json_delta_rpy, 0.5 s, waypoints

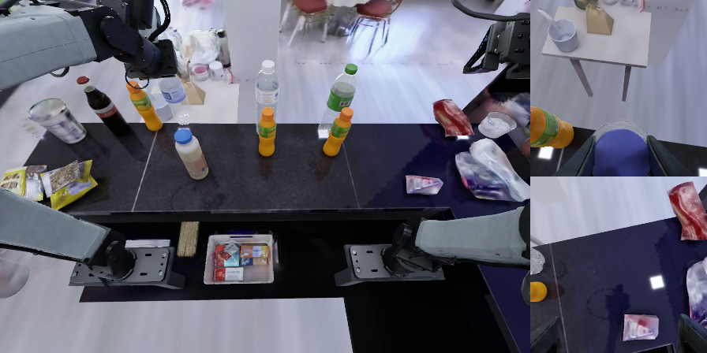R 269 -411 323, 54 -11 -83, -20 -98 0, 70. L 417 234 224, 72 10 -68, 15 -99 1, 30. Camera -88 0 554, 51 -2 -86, -2 -100 2

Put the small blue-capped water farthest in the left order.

{"right": {"position": {"x": 0.3, "y": 0.0, "z": 0.2}, "grip": 0.71}, "left": {"position": {"x": -17.9, "y": -54.3, "z": -52.0}, "rotation": {"roll": 0.2, "pitch": 3.5, "yaw": -26.6}, "grip": 0.00}}
